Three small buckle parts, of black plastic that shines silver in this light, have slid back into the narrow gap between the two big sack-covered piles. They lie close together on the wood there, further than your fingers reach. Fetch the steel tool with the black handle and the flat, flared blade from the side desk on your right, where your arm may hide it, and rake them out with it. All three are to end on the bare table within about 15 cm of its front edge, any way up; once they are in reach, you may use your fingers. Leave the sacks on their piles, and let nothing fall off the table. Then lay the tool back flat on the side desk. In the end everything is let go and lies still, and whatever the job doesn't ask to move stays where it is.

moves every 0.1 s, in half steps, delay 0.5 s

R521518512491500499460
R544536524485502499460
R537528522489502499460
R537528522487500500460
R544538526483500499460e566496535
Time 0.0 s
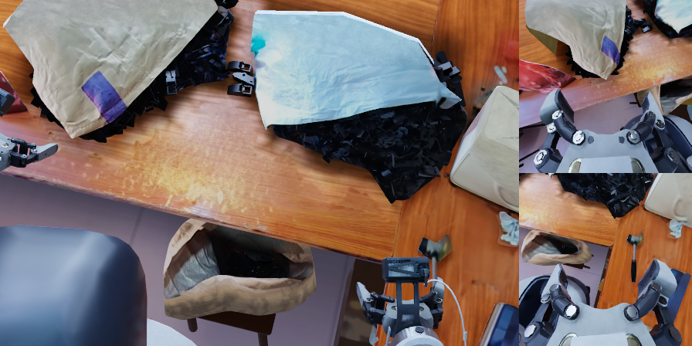C567 R561804326498561579600502501127e524789215 L400792391540558571588498453126e370782272

R550538530483502499475e571492536
R547544529483502499491
R545546527483500499500
R542544524483500499500
R526526517489500499500e542484518
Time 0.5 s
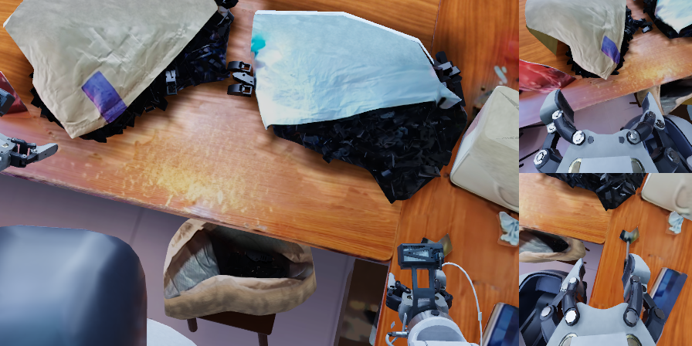C567 R572812331500571570600501500052e534790222 L400792391540558571588498453126e370782272

R514526510494500500500e531486505
R511532507
R510534505494500500500
R510524505
R506518506
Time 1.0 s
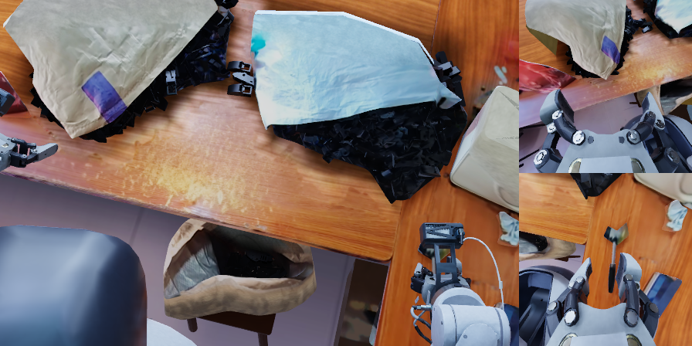C567 R582822337501580560600500499043e546788231 L400792391540558571588498453126e370782272

R506516504
R505514503497500499500e513492500
R505514503e515492501
R503512503
R503514501496500501500
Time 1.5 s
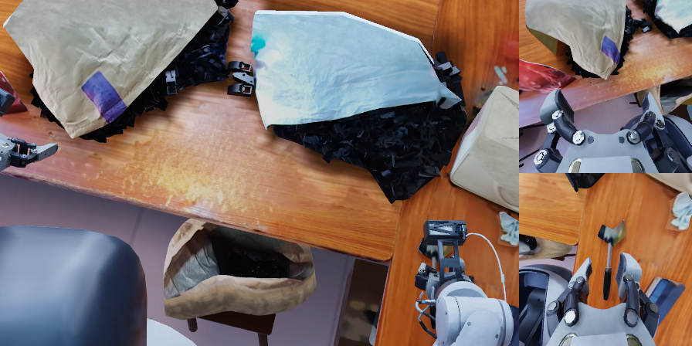C567 R584829339501582558600500499043e550786233 L400792391540558571588498453126e370782272

R503510503
R501506502
hold
hold
hold
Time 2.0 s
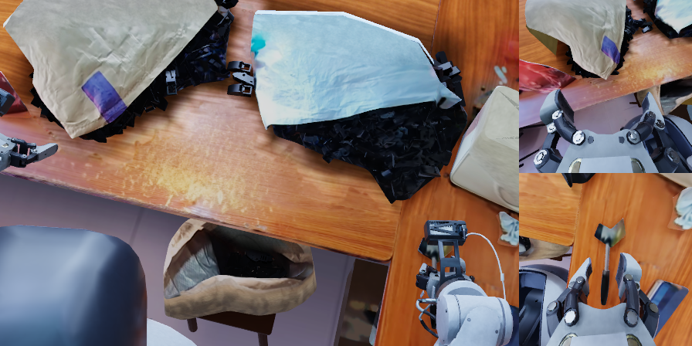C567 R586832339501583556600500499043e551786233 L400792391540558571588498453126e370782272

R501504502500500500490
R501510502500500500489
R501512502500500500493
R498512501
R498512501
R498512501
R498512501
